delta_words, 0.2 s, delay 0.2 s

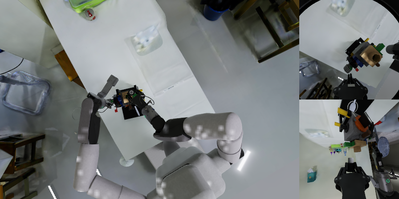R -102 1010 90, -57 50 65, -77 -6 -64, 29. L -247 1102 44, 5 100 5, 86 -2 -51, 0. Camera 1318, -1 100 5, 100 1 0

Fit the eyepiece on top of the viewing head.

R left 19 up 2 near 10 tipaway 2 ccw 3 tipright 1 close 29 L right 2 up 1 away 4 tipnear 2 tipleft 2
